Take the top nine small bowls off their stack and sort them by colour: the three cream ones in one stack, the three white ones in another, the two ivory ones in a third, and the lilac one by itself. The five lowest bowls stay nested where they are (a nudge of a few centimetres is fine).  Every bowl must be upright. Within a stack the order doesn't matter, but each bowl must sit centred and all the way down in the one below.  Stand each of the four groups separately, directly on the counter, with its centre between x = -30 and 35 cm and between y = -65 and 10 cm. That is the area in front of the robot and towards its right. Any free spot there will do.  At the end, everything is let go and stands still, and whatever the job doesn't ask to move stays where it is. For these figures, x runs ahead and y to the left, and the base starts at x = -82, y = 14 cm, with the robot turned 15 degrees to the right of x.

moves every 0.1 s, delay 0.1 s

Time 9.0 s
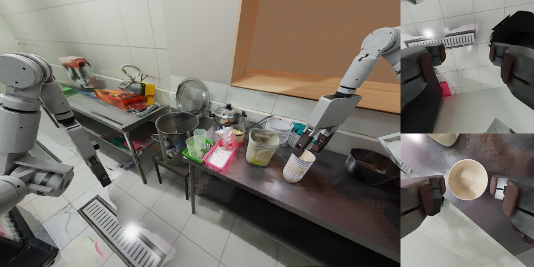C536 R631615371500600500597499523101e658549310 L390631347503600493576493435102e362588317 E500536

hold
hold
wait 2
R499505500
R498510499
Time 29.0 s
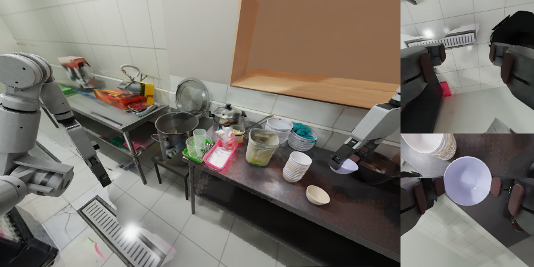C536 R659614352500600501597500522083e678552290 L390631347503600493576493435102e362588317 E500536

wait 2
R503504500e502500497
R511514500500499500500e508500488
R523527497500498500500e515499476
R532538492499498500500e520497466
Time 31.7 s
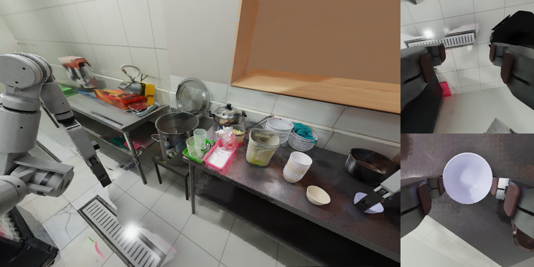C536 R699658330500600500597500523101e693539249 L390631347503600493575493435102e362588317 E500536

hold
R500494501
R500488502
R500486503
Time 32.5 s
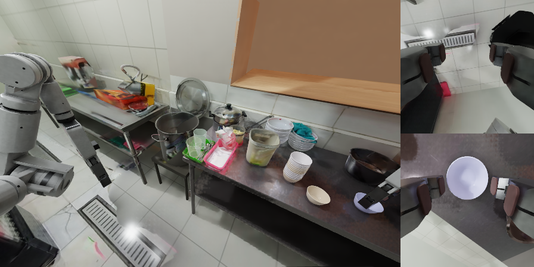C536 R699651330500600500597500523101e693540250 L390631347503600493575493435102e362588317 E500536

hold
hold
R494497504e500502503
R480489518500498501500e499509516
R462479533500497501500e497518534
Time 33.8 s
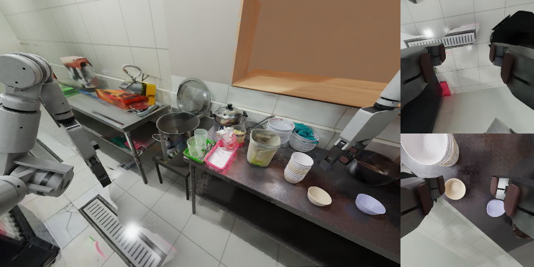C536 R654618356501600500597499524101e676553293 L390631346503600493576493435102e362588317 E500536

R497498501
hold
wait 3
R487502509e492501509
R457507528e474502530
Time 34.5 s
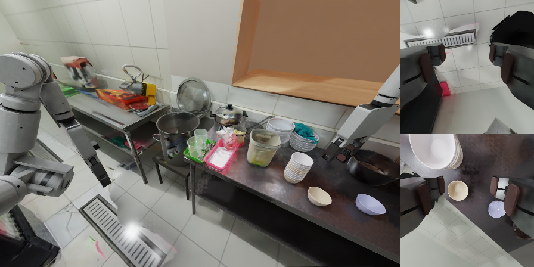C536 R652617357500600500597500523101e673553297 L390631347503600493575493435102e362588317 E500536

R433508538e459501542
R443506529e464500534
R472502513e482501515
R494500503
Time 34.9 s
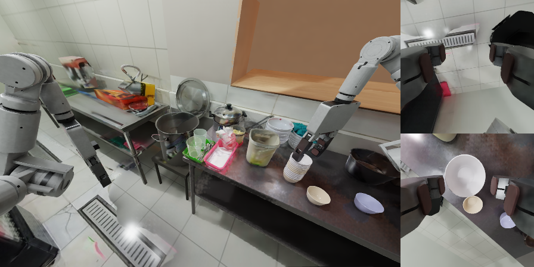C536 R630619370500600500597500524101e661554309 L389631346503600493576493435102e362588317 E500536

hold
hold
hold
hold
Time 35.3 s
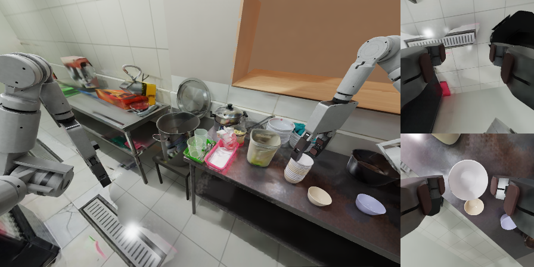C536 R630619370500600500597500524101e660554309 L390631347503600493576493435102e362588317 E500536

hold
R500503500e501502499
R499508500e502506499
R499509501e502506499
R500505500e501503499
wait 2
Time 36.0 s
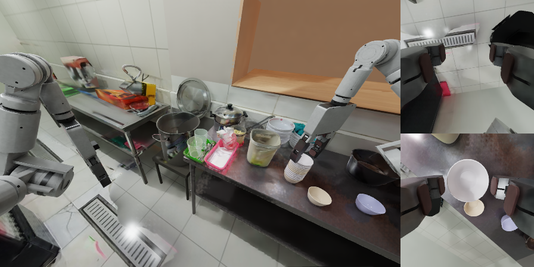C536 R630622370500600500597500524101e661555309 L390631347503600493576493435102e362588317 E500536

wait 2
R500503500
R500505500
R500509500
R500513500
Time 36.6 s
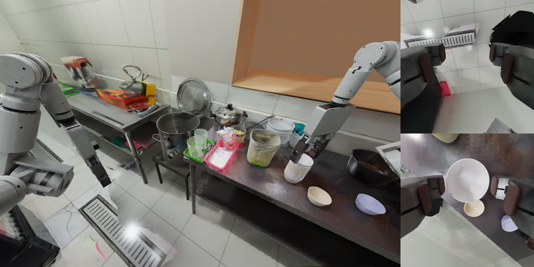C536 R630623370500600500597500524101e661556309 L390631347503600493576493435102e362588317 E500536

R500515500
R500514500
R500514500
R500513500
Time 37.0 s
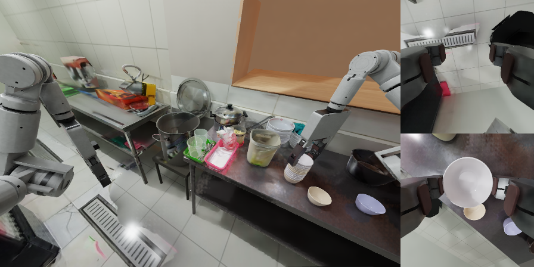C536 R630629370500600500597499524101e662560308 L390631347503600493576493435102e362588317 E500536

R500508500500501500480
R500503500500501500480
R500501499500500500512
hold
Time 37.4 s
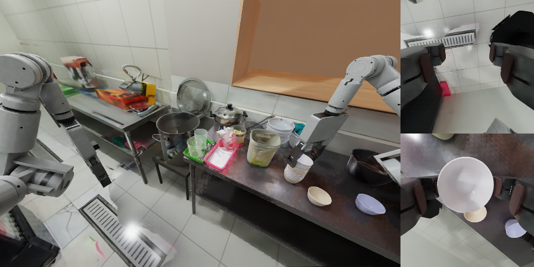C536 R630632370500600500597500523083e663562308 L390631347503600493576493435102e362588317 E500536

R500500500500500500505
hold
hold
R500500500500500500505
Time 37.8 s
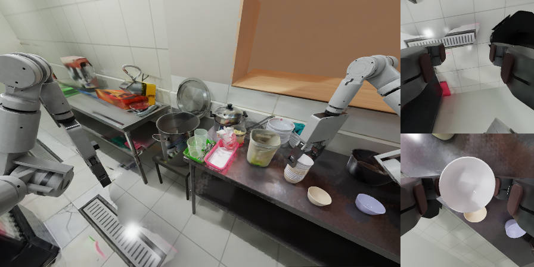C536 R630632370500600500597500523081e663562308 L390631347503600493576493435102e362588317 E500536

hold
R500500500500500500505
hold
hold
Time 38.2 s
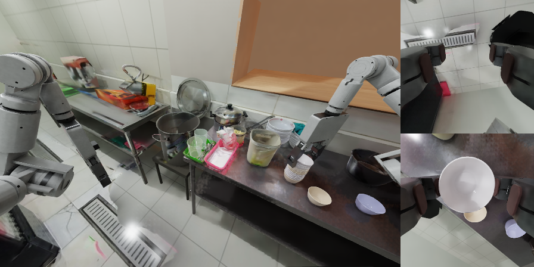C536 R630632370500600500597500523082e663562308 L390631347503600493576493435102e362588317 E500536

R500494500
R500488500
R500486501
R500488501
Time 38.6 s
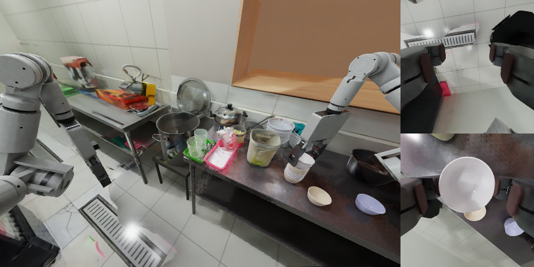C536 R630629370500600500598500522082e663560308 L390631347503600493576493435102e362588317 E500536

R500488498
R500487497
R500488498
R503490495
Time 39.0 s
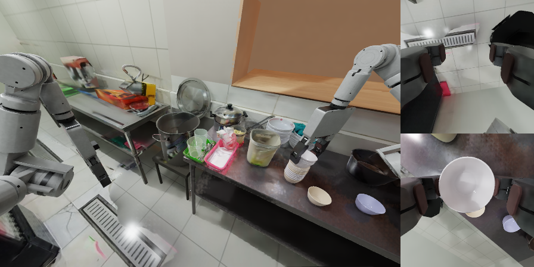C536 R631624369500600500598499522082e662557308 L390631347503600493576493435102e362588317 E500536

R505490492
R506491492
R506491492
R506490491
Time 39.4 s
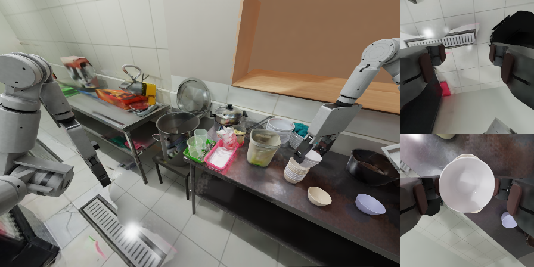C536 R632620366500600500597500523082e663555307 L390631347503600493576493435102e362588317 E500536

R504494495
R501498499
hold
hold
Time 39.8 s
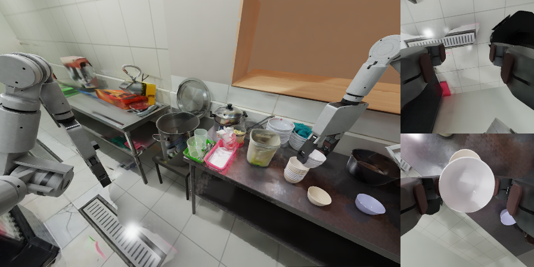C536 R633618364500600500597500523082e665555305 L390631347503600493576493435102e362588317 E500536

hold
R515502499e507500493
R547507494e522501478
R571509488e532500466
R560507488e525499471
R526503493e511499487
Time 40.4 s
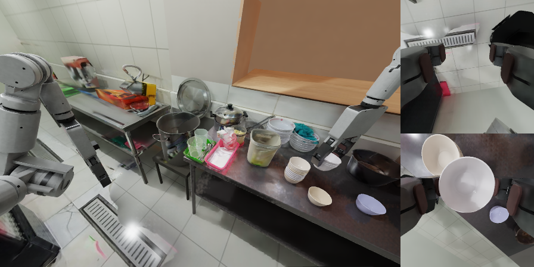C536 R653620361500600500597500523082e673554297 L390631347503600493575493435102e362588317 E500536

R505501498
hold
hold
hold
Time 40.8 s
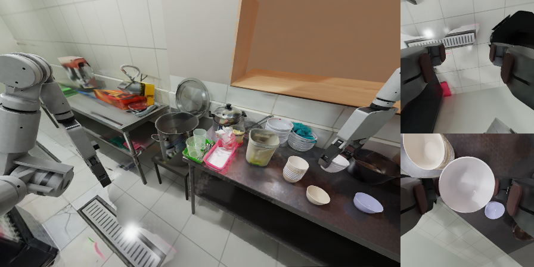C536 R658621360500600500597500522082e676555294 L390631347503600493576493435102e362588317 E500536

R506512501e504505496
R521540501500500502500e513518485
R539567496e521528471
R553578488e523527464
R556569482499501498500e520519464
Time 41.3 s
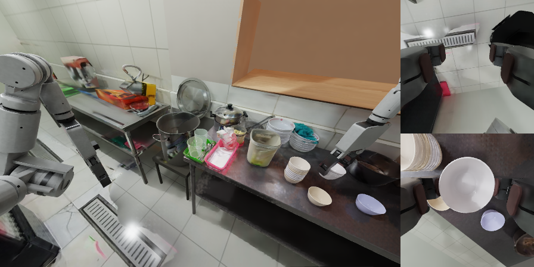C536 R668641361498600501597501523082e681562287 L390631347503600493576493435102e362588317 E500536

R540544484e513509476
R517517491e505503490
R504503497
hold
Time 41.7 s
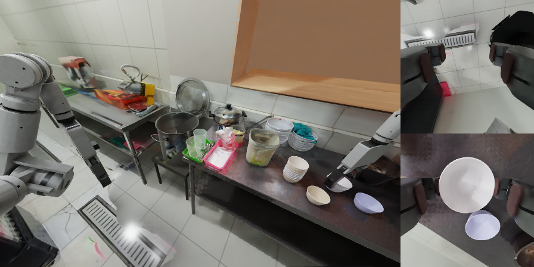C536 R681656356500600500598500522082e686566278 L390631347503600493575493435102e362588317 E500536

hold
hold
R500500500500500500523
R500500500500500500523
R500500500500500500506
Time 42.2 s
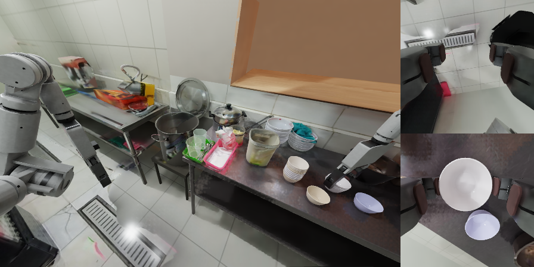C536 R681656357500600500598500522098e686566278 L390631347503600493576493435102e362588317 E500536

hold
hold
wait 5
R500494500
R500488500
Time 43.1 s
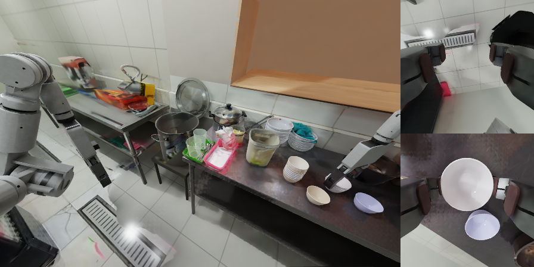C536 R681656356500600500598500522101e686566278 L390631347503600493576493435102e362588317 E500536

R500486500
R500486500
R500486501
R500486501
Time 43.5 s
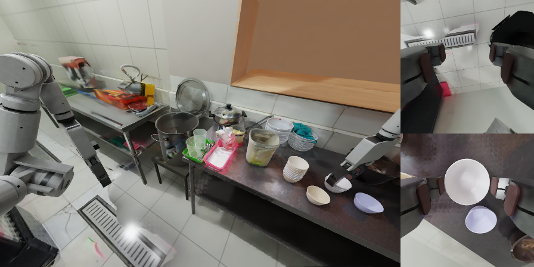C536 R682650356500600501598500522101e686564279 L390631347503600493576493435102e362588317 E500536

R500486500
R500492500
R500497501
hold
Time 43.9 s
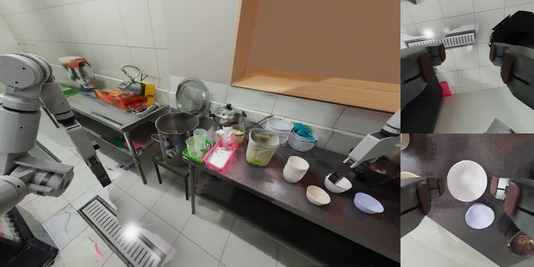C536 R682645356500600501598500522101e685562280 L390631347503600493576493435102e362588317 E500536

hold
hold
R484489505e495498510
R452463515500500501500e483491531
R432439521e472481545
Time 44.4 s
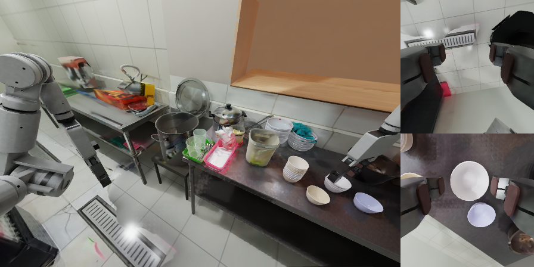C536 R677641357500600500598500521101e683561283 L390631347503600493575493435102e362588317 E500536

R446444517501498499500e474479537
R475474510e487489517
R494494504
hold
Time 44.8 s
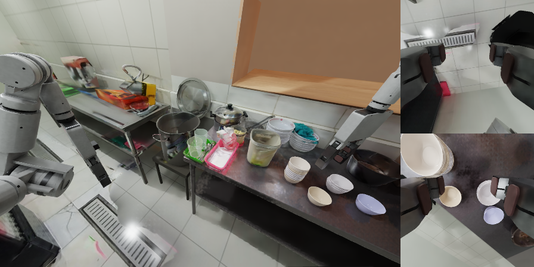C536 R658624363500600501597500524101e675556295 L390631346503600493576493435102e362588317 E500536

hold
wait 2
R483502506e493502509
R445506517e476507528
R416508523e462510541
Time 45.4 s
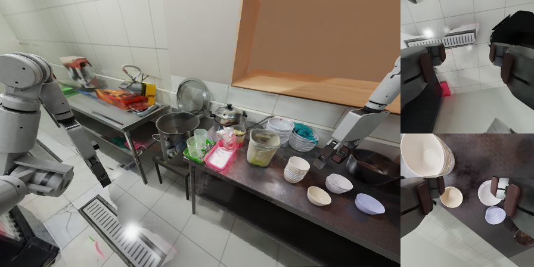C536 R654625364500600501598499521101e673556297 L390631347503600493575493435102e362588317 E500536

R430505516e467507532
R468502506e485502514
R493500501
hold
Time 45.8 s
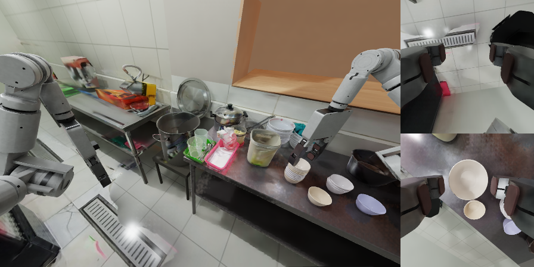C536 R630627370500600500597500523101e662559308 L390631347503600493576493435102e362588317 E500536

hold
hold
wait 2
R500506501
R500512502
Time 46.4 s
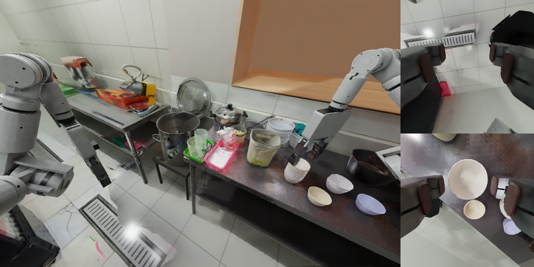C536 R631628370500600500597500523101e663559308 L390631347503600493576493435102e362588317 E500536

R500514501
R499514500
R499514500
R499514500
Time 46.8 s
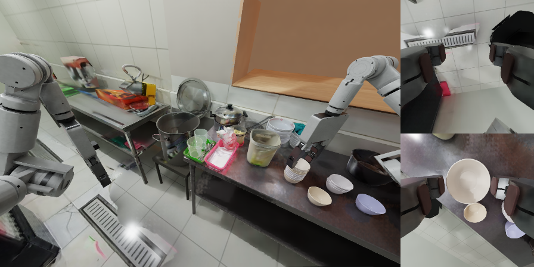C536 R630633370500600500597500523101e663562307 L390631347503600493576493435102e362588317 E500536

R499514499
R500509499500500500481
R500504500500500500481
R500501500500500500511
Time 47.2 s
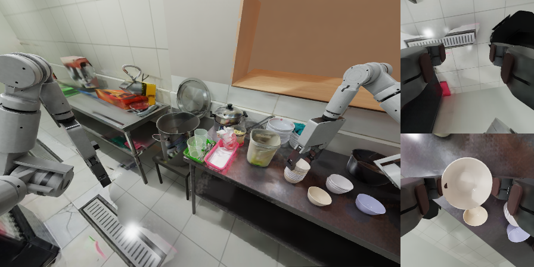C536 R630637370500600500597500523083e664565307 L390631347503600493576493435102e362588317 E500536

hold
R500500500500500500506
hold
hold
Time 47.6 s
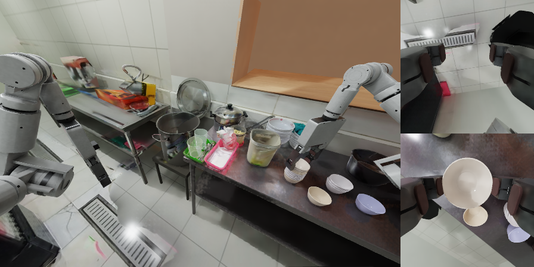C536 R630637370500600501597500523084e664565307 L390631347503600493576493435102e362588317 E500536

R500500500500500500506
hold
R500500500500500500505
hold
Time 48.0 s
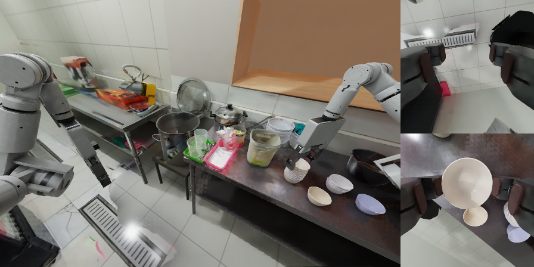C536 R630637370500600501597500523083e664565307 L390631347503600493576493435102e362588317 E500536

hold
R499494500500500500505
R499488500
R499486500
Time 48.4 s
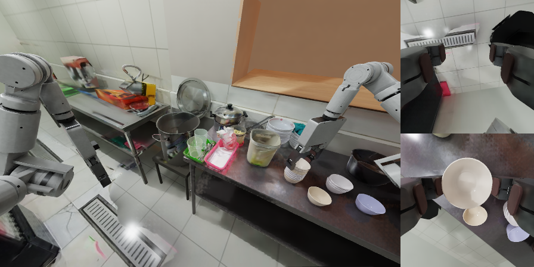C536 R631636370501600501597499523083e664564307 L390631347503600493576493435102e362588317 E500536

R499488500
R500488499
R501487498
R501488498
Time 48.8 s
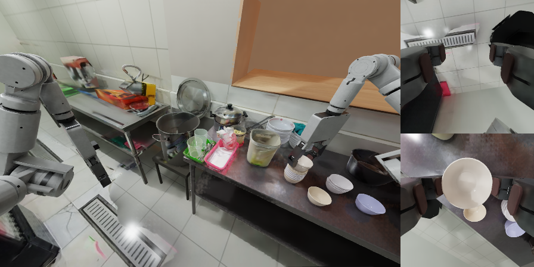C536 R631631370500600501597499523083e663561307 L390631347503600493576493435102e362588317 E500536

R503490495
R505491493
R507491493
R507490493
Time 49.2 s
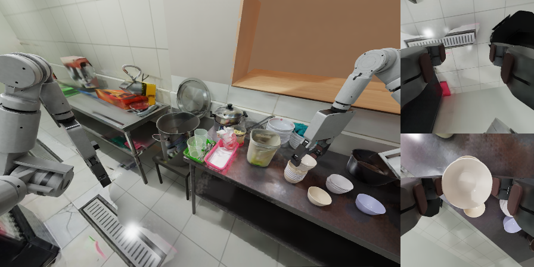C536 R632627367500600500597500523083e664559307 L390631347503600493576493435102e362588317 E500536

R504494495
R501498499
hold
hold
